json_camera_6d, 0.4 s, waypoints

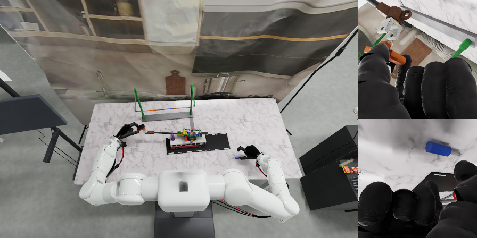R 439 254 1387, -66 47 59, 2 79 -61, 40, tips -7 -135 202, -12 -174 192, -12 -132 120, 20 -127 119, 24 -145 107. L -287 73 1370, 99 -6 14, -13 -77 63, 24, tips -11 141 208, -6 167 193, -15 134 118, 3 130 110, 11 131 104. Camera 1382, -2 -52 -85
{"right": {"position": [0.439, 0.254, 1.387], "rotation": [0.750, 0.392, 0.532, 0.017, 0.793, -0.609], "gripper": 0.040, "thumb": [-0.007, -0.135, 0.202], "index": [-0.012, -0.174, 0.192], "middle": [-0.012, -0.132, 0.120], "ring": [0.020, -0.127, 0.119], "little": [0.024, -0.145, 0.107]}, "left": {"position": [-0.287, 0.073, 1.370], "rotation": [-0.069, 0.639, 0.766, -0.129, -0.767, 0.629], "gripper": 0.024, "thumb": [-0.011, 0.141, 0.208], "index": [-0.006, 0.167, 0.193], "middle": [-0.015, 0.134, 0.118], "ring": [0.003, 0.130, 0.110], "little": [0.011, 0.131, 0.104]}}

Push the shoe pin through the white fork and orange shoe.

{"right": {"position": [0.437, 0.268, 1.404], "rotation": [0.758, 0.393, 0.520, 0.019, 0.785, -0.620], "gripper": 0.032, "thumb": [-0.002, -0.139, 0.200], "index": [-0.010, -0.170, 0.190], "middle": [-0.012, -0.132, 0.120], "ring": [0.020, -0.127, 0.119], "little": [0.024, -0.145, 0.107]}, "left": {"position": [-0.288, 0.073, 1.370], "rotation": [-0.070, 0.639, 0.766, -0.130, -0.767, 0.629], "gripper": 0.000, "thumb": [-0.012, 0.141, 0.208], "index": [-0.006, 0.167, 0.193], "middle": [-0.015, 0.134, 0.118], "ring": [0.003, 0.130, 0.109], "little": [0.011, 0.131, 0.104]}}
